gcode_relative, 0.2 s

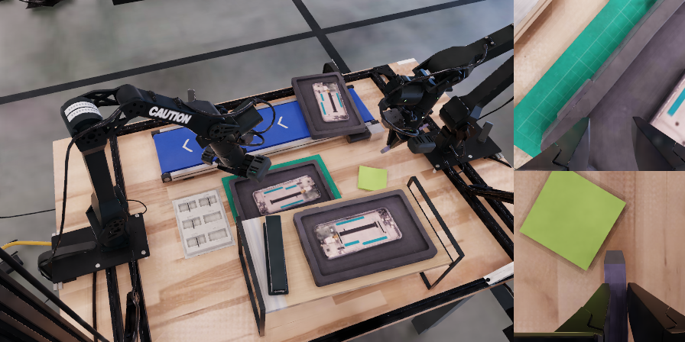R 12 -277 95, 1 25 -97, 100 0 1, 9. L 64 116 60, -1 -32 -95, -75 -62 22, 23. Camera -526 279 894, 57 -19 -80, -32 -95 0

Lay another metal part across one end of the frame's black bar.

T1 G91 G1 X0.0 Y0.0 Z0.0 A0.0 B0.0 C0.0 S0.0
T2 G91 G1 X-3.2 Y24.3 Z-3.3 A4.8 B2.3 C10.9 S23.0
